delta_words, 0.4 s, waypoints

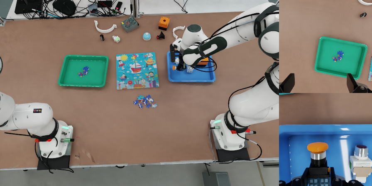R 274 1011 653, 0 100 -2, 1 2 100, 39. L -513 570 743, -4 100 0, 99 4 14, 90. Camera 1076, -1 91 41, 100 1 0

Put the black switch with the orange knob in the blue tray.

R right 5 down 29 near 4 tipaway 1 cw 1 close 12
